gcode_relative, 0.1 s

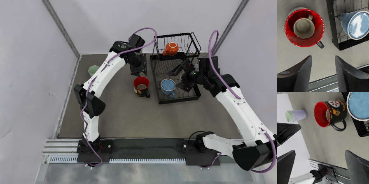R 293 -142 273, 62 48 -62, -31 -58 -75, 84. L 365 20 236, 36 -32 -87, -8 -95 32, 39. Camera -111 21 859, 49 3 -87, 0 -100 -3

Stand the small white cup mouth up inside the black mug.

T1 G91 G1 X0.0 Y0.0 Z0.0 A0.0 B0.0 C0.0 S85.3
T2 G91 G1 X0.0 Y0.0 Z0.0 A-0.1 B0.1 C0.0 S39.9
